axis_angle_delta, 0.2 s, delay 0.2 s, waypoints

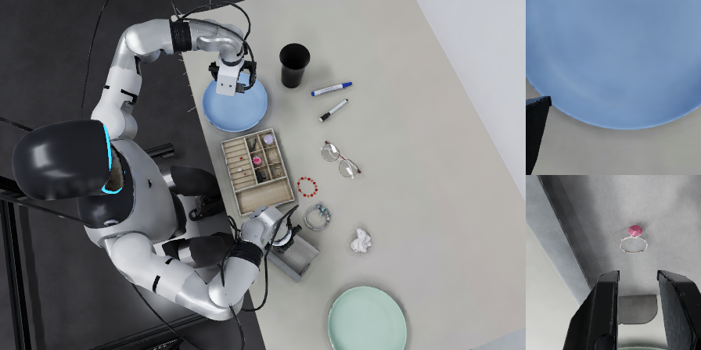R 307 -186 46, 14 -31 -94, 89 45 -1, 19. L 290 268 113, -1 1 -100, -91 41 1, 83. Camera 241 -213 913, 7 25 -97, 97 -26 0

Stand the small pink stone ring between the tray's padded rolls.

right position: -0.6 0.5 -2.6; rotation: 0.10 -0.18 -0.98 0.4; gripper: 1.7
left position: 0.0 0.0 0.0; rotation: -0.96 0.20 0.19 0.6; gripper: 8.3
